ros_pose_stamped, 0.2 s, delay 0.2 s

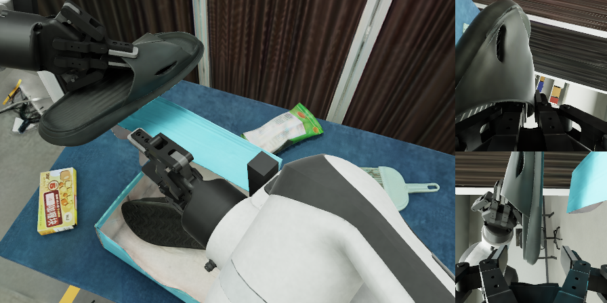R 318 205 406, 32 94 -12, -5 -11 -99, 60. L 426 302 445, 42 -88 -21, 32 -7 95, 8. Camera 109 -9 859, 48 23 -84, 43 -90 0
right_pose: {position: {x: 0.3177, y: 0.2053, z: 0.4056}, orientation: {x: -0.739, y: 0.125, z: -0.106, w: 0.654}}
right_gripper: {position: 0.0601}
left_pose: {position: {x: 0.4261, y: 0.3025, z: 0.4455}, orientation: {x: 0.728, y: 0.268, z: 0.059, w: 0.628}}
left_gripper: {position: 0.0081}

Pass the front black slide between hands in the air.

right_pose: {position: {x: 0.3320, y: 0.2217, z: 0.4060}, orientation: {x: -0.731, y: 0.128, z: -0.119, w: 0.660}}
right_gripper: {position: 0.0600}
left_pose: {position: {x: 0.4361, y: 0.3007, z: 0.4487}, orientation: {x: 0.724, y: 0.273, z: 0.058, w: 0.631}}
left_gripper: {position: 0.0000}
